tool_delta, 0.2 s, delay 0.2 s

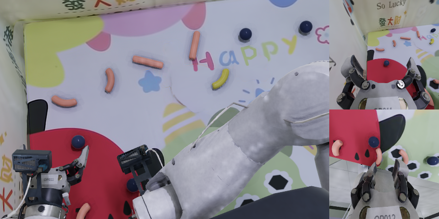R -22 960 110, -11 97 22, 92 1 40, 45. L -232 860 207, -1 26 96, 100 2 0, 126. Camera 1042, 0 95 32, 100 0 0

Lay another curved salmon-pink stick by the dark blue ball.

R508526514510509473501
